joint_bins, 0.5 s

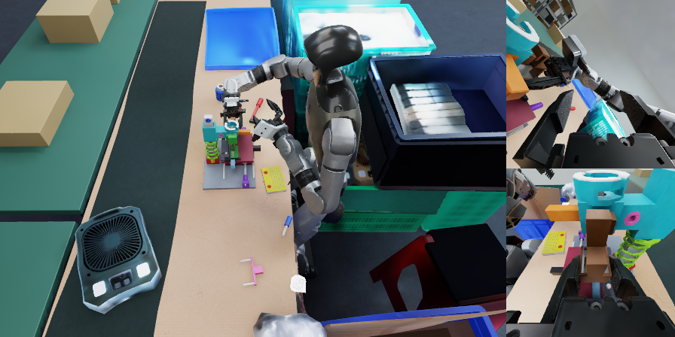R joints -50 -56 50 24 50 -9 69, 286 -80 108, 0 92 -40, 100 0 -1, 34. L joints -17 32 -52 -39 -79 1 9, 192 -88 201, 46 -87 16, -56 -15 82, 69. Camera 260 737 948, -3 -61 -79, -100 5 0

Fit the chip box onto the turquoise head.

128 127 128 125 127 130 126 0 128 128 128 128 128 128 128 217
